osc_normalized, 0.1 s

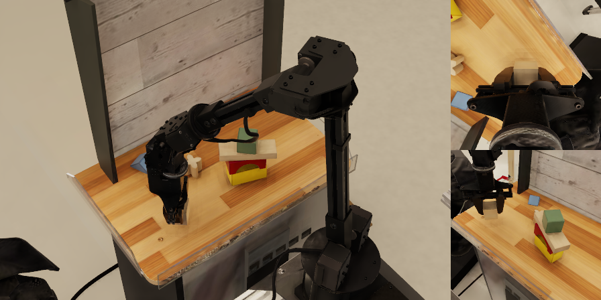R 239 95 52, 1 0 -100, -72 69 0, 29. Camera -355 455 966, 53 -40 -75, -62 -79 -1

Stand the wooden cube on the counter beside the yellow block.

[-0.020, -0.046, 0.014, 0.002, 0.007, 0.042, 0.28]
